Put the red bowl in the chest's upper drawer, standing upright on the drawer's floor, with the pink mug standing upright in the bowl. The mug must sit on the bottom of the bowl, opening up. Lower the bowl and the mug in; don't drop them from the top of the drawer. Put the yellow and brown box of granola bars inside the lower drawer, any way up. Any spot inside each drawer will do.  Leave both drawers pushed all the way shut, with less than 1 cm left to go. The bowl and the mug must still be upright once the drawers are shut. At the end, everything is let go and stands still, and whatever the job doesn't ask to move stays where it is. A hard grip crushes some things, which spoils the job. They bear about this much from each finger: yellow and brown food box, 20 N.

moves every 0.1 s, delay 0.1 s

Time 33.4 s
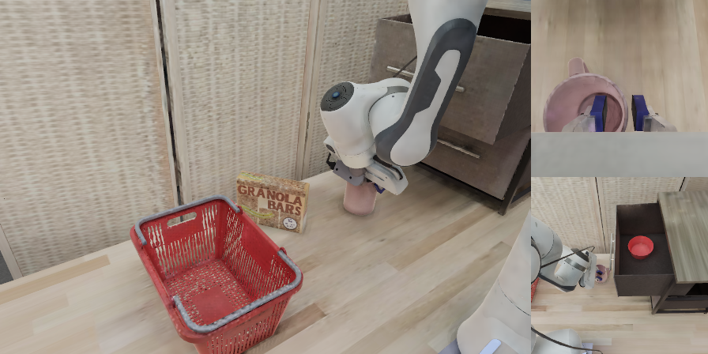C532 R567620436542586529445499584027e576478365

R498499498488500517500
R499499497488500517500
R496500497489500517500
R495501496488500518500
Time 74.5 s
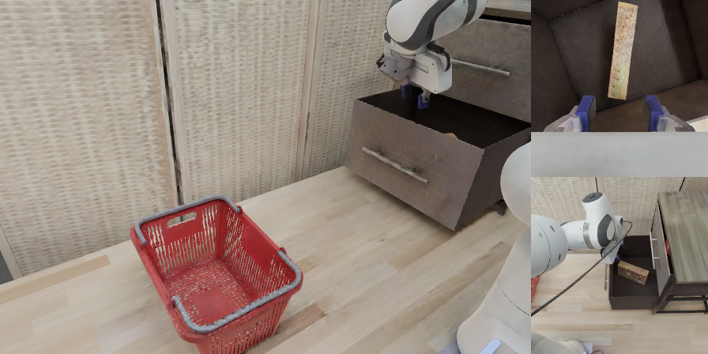C532 R585569456532593517471493595051e595470342

R476499481508494484481
R476506481508493484481
R478516482508491484490
R480521483507490485500
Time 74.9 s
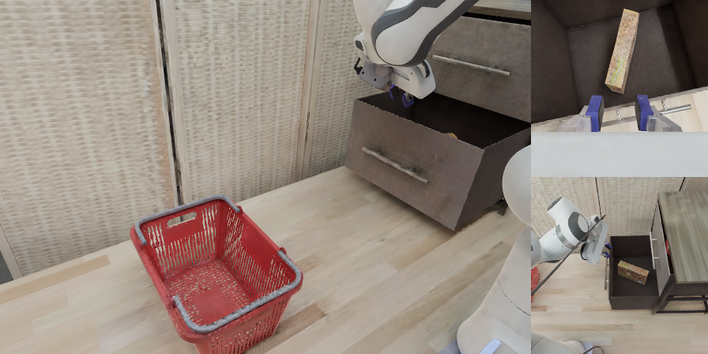C532 R575571448549581532458491590033e593470338

R490528487504490485500
R495532492502491485500
R505528500501494488500
R510520505501497492500
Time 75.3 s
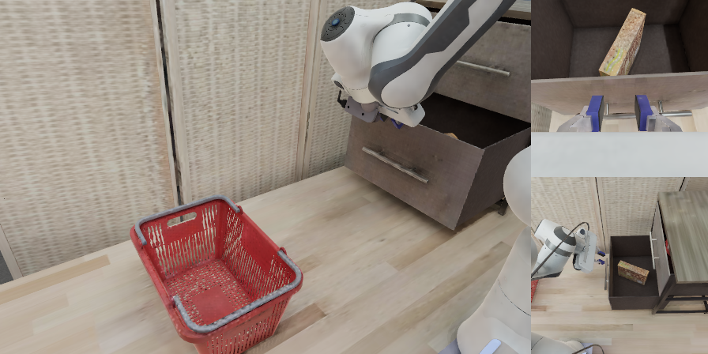C532 R572583444560568542445497583033e590470342

R517508509500499496500
R518503511
R523501516
R529501520
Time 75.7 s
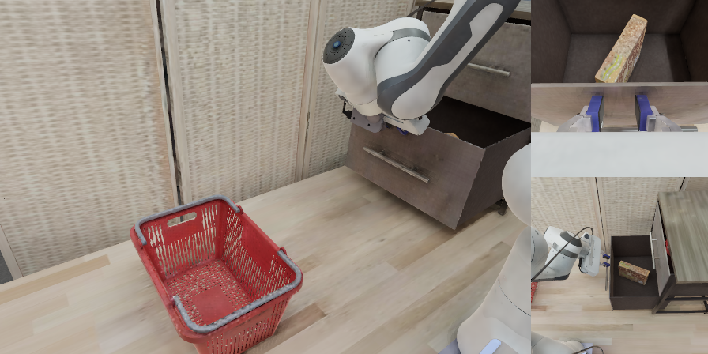C532 R579585448562566543444499583033e589471347

R533501523
R531501522
R529501521
R530501521
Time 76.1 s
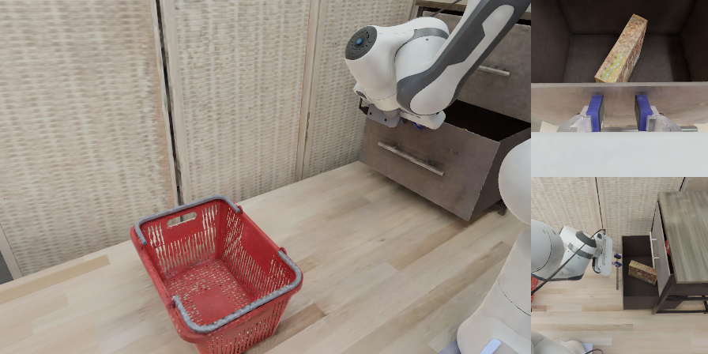C532 R592585457562566542444499583033e591471351

R531501522
R531500521
R531500521
R531500521
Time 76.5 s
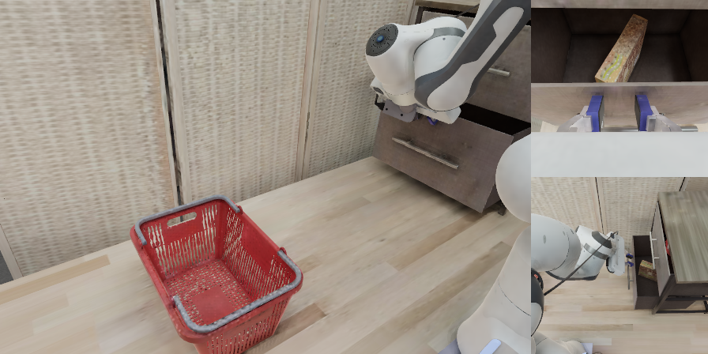C532 R604585465562566542444499583033e593472357

R531500521
R528500519
R519501513
R515501510
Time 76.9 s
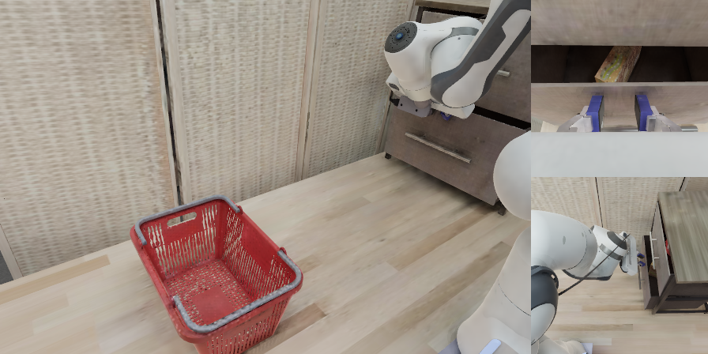C532 R615585472562566542444499583033e595474361

R513501509
R515500510
R513500509
R510500507
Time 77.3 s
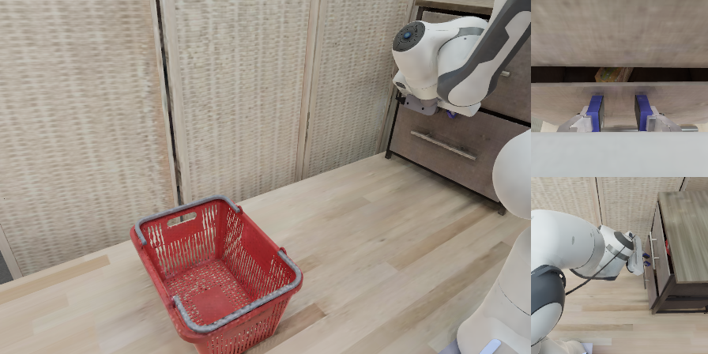C532 R619585475562566542444499583033e596475364

R507500505
R506500504
R507500505
R508500505
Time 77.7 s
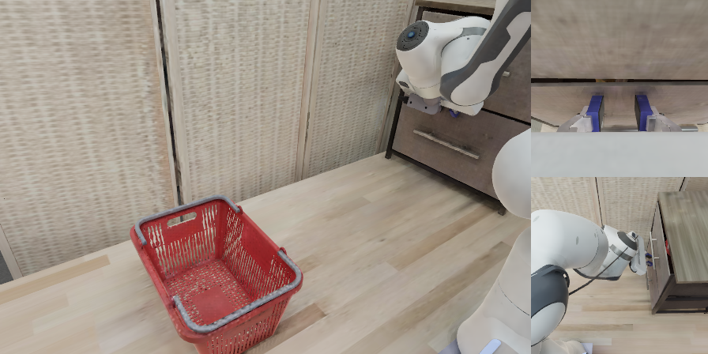C532 R621585477562566542444499583033e597475365

R509500506
R506500504
R505500503
R504500502
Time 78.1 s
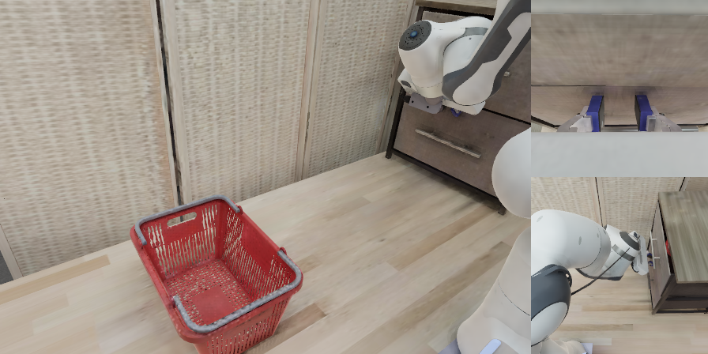C532 R622585478562566543444499583033e597475366

R504500502
R504500502
R504500502
R504500502
R504500502
R504500502
R498495498500499500540
R492490495500499500540
R482481486500500500532
R474476480499501500512
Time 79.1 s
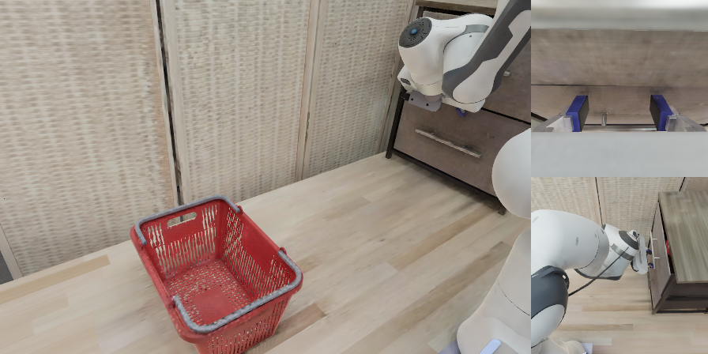C532 R619581476562566544443498582075e596474362

R471475479
R474477481
R481484485
R486487488
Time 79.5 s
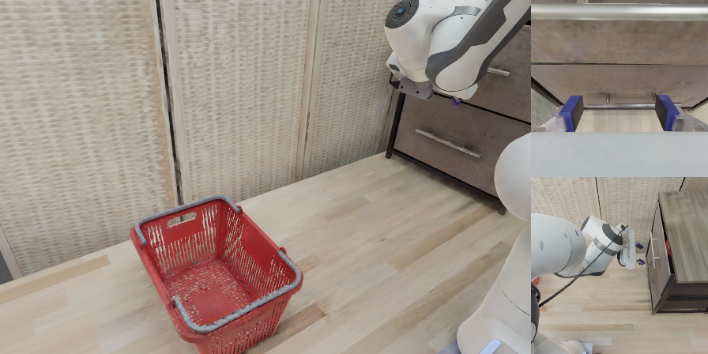C532 R608571469562566543444499583078e595471351

R494494493
R498498496
R500501498
hold
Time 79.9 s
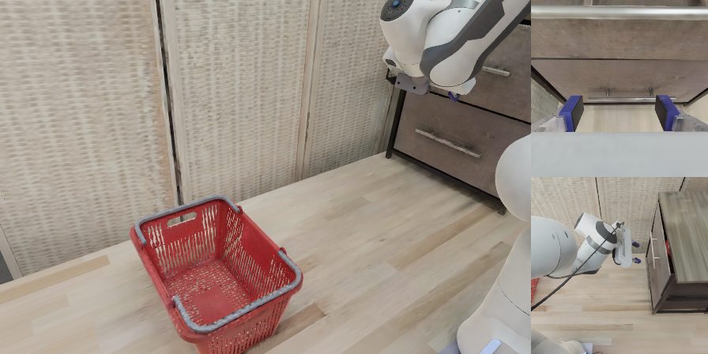C532 R607570467562566543444499583078e595471348

hold
hold
hold
hold
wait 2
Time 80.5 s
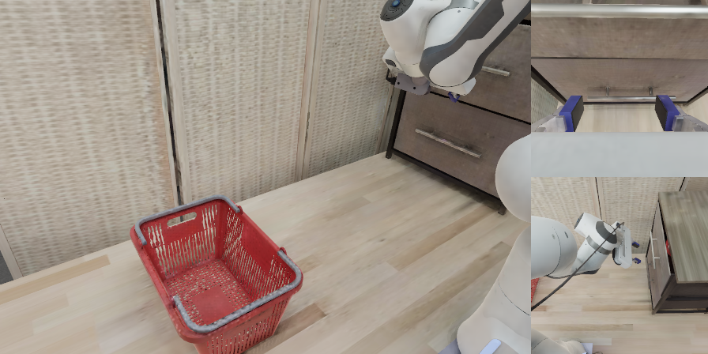C532 R607570467562566542444499583078e595471348

hold
hold
hold
hold
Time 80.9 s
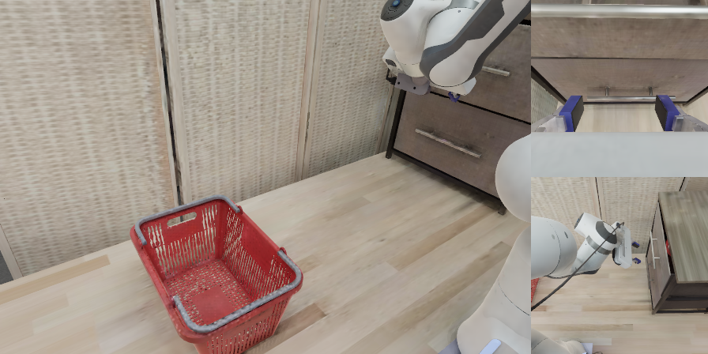C532 R607570467562566542444499583078e595470348

hold
hold
hold
hold
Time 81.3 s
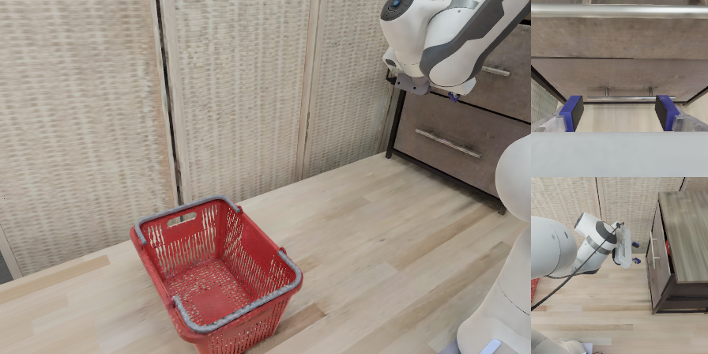C532 R607570467562566542444499583078e595470348

done
